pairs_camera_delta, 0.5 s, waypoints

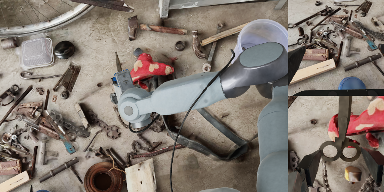R -70 -16 1257, -15 -14 98, 94 -33 10, 61. L -387 276 1065, -16 -63 76, 98 -16 7, 101. Camera 1334, 0 -28 -96

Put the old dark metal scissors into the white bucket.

R: position x=+96 y=-53 z=-73 rotation rx=+0.8 ry=+2.4 rz=+18.3 grip=-41
